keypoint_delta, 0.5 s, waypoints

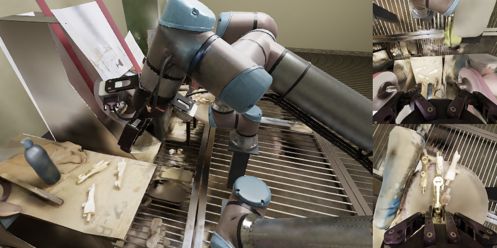R 240 667 1231, 0 100 0, 16 -1 -99, 28. L -133 321 356, -46 88 10, -26 -2 -96, 88. Camera 768, -1 62 79, 100 1 0

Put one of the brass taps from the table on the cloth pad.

R514511520503500474494501530 L500500500499500496501500504
